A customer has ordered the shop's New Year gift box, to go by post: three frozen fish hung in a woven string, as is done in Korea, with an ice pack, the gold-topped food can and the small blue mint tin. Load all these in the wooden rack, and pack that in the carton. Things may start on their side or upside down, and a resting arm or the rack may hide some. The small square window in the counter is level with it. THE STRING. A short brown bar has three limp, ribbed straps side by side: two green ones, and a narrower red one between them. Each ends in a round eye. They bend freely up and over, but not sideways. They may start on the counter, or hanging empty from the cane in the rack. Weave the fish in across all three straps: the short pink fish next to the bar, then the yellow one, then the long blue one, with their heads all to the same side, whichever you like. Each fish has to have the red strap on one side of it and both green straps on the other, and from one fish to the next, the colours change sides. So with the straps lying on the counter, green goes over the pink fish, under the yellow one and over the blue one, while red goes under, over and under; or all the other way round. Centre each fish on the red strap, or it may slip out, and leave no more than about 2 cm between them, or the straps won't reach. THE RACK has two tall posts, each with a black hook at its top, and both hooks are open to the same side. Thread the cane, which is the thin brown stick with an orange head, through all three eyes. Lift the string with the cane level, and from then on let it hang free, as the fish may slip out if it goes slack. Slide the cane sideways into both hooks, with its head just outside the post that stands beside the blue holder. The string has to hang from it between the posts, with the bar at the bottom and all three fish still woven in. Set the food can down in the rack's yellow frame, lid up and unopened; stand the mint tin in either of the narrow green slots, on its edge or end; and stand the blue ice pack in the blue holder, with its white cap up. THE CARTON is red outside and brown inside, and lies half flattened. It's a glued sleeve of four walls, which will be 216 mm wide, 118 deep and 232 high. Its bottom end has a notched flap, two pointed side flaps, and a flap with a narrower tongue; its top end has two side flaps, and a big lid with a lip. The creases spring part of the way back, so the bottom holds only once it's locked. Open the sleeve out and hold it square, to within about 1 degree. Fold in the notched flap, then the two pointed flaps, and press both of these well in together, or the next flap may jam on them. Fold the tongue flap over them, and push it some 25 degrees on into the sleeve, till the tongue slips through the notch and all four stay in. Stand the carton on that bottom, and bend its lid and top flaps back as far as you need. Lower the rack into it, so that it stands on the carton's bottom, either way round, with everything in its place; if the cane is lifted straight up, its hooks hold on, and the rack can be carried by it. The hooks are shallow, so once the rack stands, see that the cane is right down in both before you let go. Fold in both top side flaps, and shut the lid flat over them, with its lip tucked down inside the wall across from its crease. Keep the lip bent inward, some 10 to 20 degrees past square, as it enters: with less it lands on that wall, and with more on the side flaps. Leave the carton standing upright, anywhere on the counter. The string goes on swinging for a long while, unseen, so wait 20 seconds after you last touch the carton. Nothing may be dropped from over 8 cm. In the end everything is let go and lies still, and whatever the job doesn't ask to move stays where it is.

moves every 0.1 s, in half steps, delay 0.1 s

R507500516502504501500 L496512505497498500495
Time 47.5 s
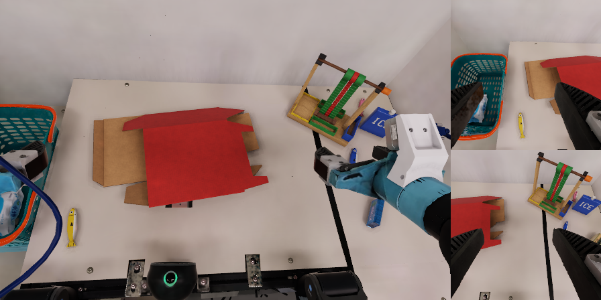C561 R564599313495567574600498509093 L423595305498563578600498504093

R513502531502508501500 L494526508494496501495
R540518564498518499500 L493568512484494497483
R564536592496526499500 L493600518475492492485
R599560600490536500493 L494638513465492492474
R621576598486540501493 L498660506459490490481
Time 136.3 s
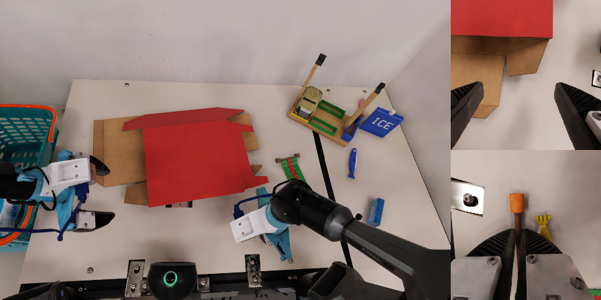C561 R538673292501600499469501595007 L446655307558580518525505403092

R472492505
R482492509506500502494
R488494511506500502494
R490494512
R490494512506498502494
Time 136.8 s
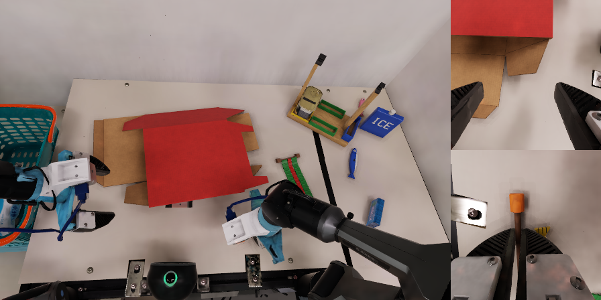C561 R535673290501600499470501595007 L446655307558580518525505403092

R490494512506498502494
R491492514506498502494
R491492514
R491494514
R491494514506498502494
R491494514505498504494
R491494514
R490494512
R491494514
R491492514
R491492514
R486484504503498500494
R483478496501498496494
R490456500500510497494
R499438507501522498494
R519442531506536502494
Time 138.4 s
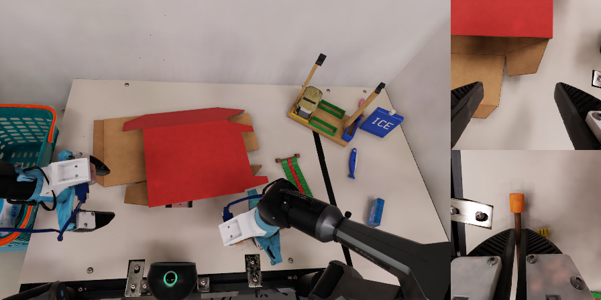C561 R534670289503600497472504596007 L446655307558580518525505403092

R533452551509548505494
R561466571509560505494
R580472585509568505494
R595474592509572502494
R602474593509572502494
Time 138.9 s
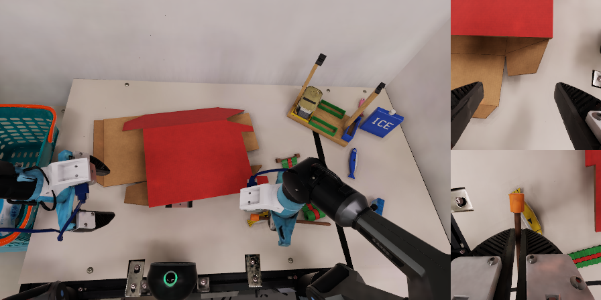C561 R546663300502600498512502599007 L446655307558580518525505403092

R593480582507564501494
R585484573506556499494
R570486560506558499494
R560488553506566499494
R567488558503592500494
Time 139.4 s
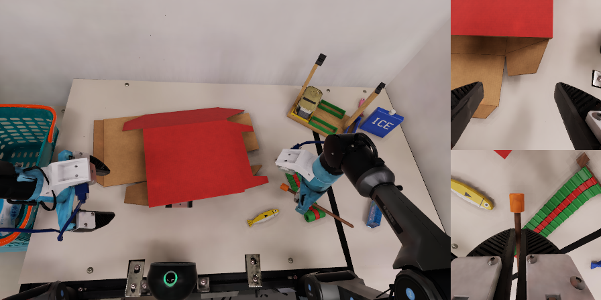C561 R564661314501600499556500583007 L446655307558580518525505403092

R579488565503614500494
R589488568506628499494
R591490565506632499494
R583492553504618498494
R576492543504604498494
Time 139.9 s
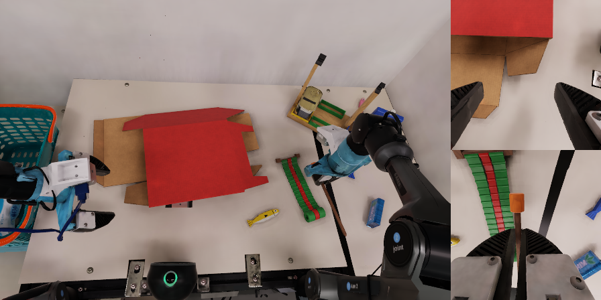C561 R581661325501600498599499517007 L446655307558580518525505403092

R585494532504596498494
R598494526504594498494
R615496518504598498494
R627498509505604497494
R621502504505598497494
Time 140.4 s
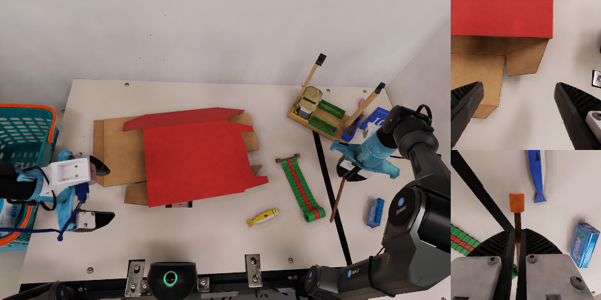C561 R601662329500600498586499448007 L446655307558580518525505403092

R607502503505588497494
R593506504507568495494
R585510508507554495494
R581520505507542495494
R583528506507538495494
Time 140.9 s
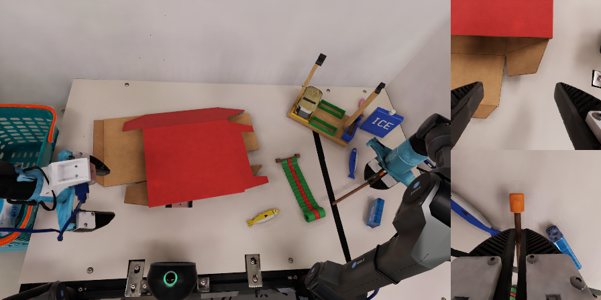C561 R620667327499600497547498412007 L446655307558580518525505403092

R566524505507530495494
R547514505504522495494
R529500509504512495494
R519492511505506494494
R515488513505502494494
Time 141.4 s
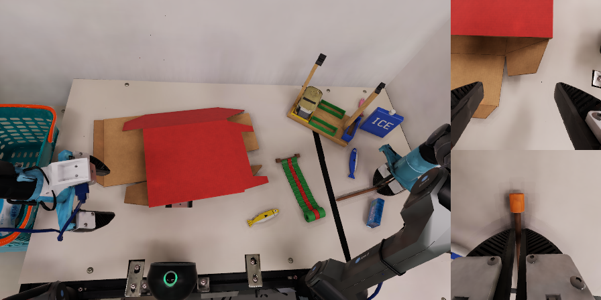C561 R628673326498600496532497405007 L446655307558580518525505403092

R514488511505502494494
R514488511505502494494
R514488511505502494494
R514488511505502494494
R514488511505500494494
R512488510507500495494
R509490508
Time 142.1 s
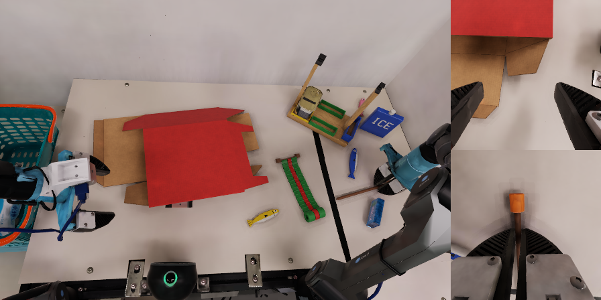C561 R629672326499600497531498405007 L446655307558580518525505403092

R508492506
R506492505
R503492505
R505492504
R505492504
R505492504
R505492504
R505492504
R505492504
R505492504
R505492504
R502492504
R502494504
R502494504
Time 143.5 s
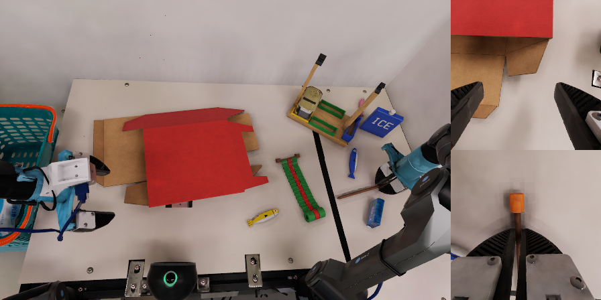C561 R630672327500600499530499405007 L446655307558580518525505403092

R502496501
R502496501
R502496501
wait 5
R500504503
R502508504
R502512501
R498516499
R497514497
R494514495
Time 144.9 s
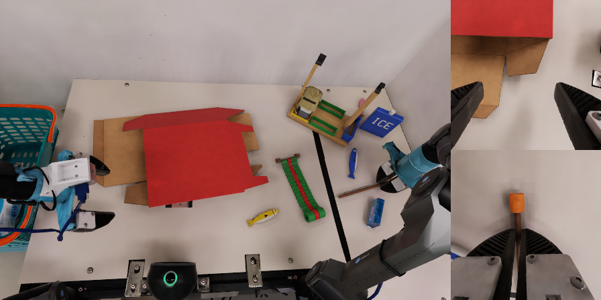C561 R631671328501600501531500405007 L446655307558580518525505403092

R492514494
R492514494
R492514494
R494512495
R495510496
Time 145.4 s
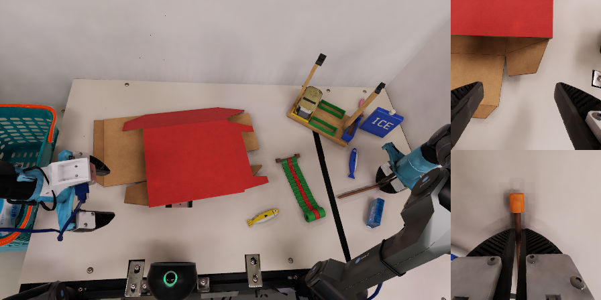C561 R630672328501600500531500405007 L446655307558580518525505403092

R497506497
hold
hold
hold
R500500500499500502520
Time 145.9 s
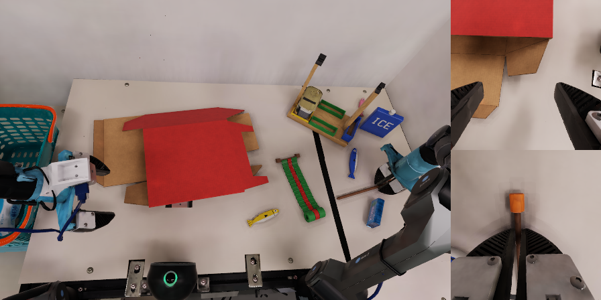C561 R630673327500600499531499405007 L446655307558580518525505403092

R500500500499500502520
R500500500498500499514
hold
hold
hold
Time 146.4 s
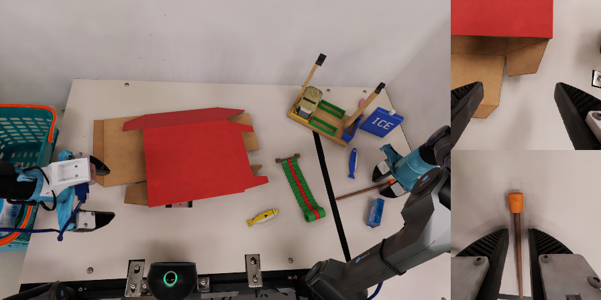C561 R630674327500600499531499405025 L446655307558580518525505403092

hold
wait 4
R497484497
R494470492499500502500
R493444489503500500500
R495422488505500497500
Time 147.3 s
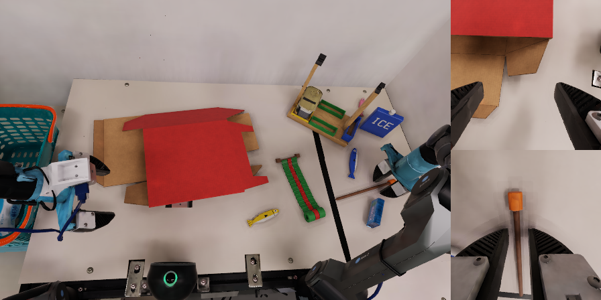C561 R630672327500600499530499405025 L446655307558580518525505403092

R494426482507480495505
R492442475504462495505
R483462452500438497510
R471478432496426499508
R463488420493420502509
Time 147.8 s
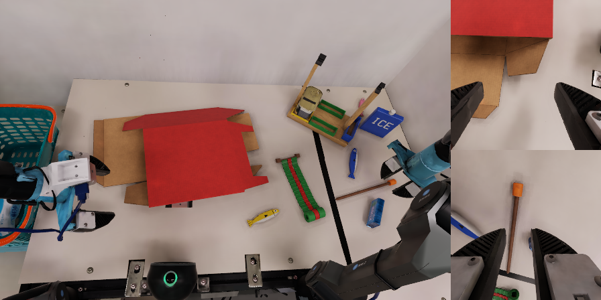C561 R627660322504600503551500414035 L446655307558580518525505403092

R460492420493418502506
R462494430496426502500
R466496441496436502500
R475498458497454503500
R483498470499468502500
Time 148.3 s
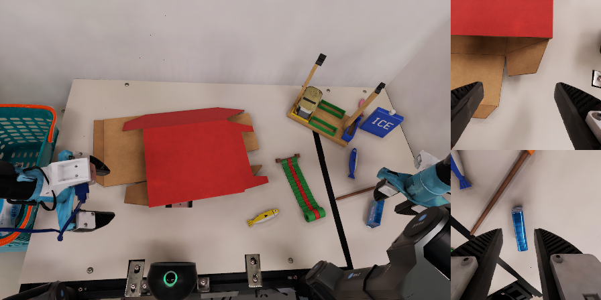C561 R620658308502600501586499450042 L446655308558580518525505403092

R490498481499482502500
R493500489500492503500
R495500493
R497500495
R497500495
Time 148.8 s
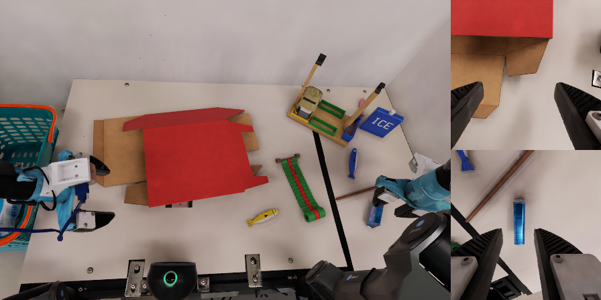C561 R619658306502600501591498459042 L446655308558580518525505403092

R495500496
R495500496
R495500496
R495500496
R495500496
R495500496
R495500496
R495500496
R496500499
hold
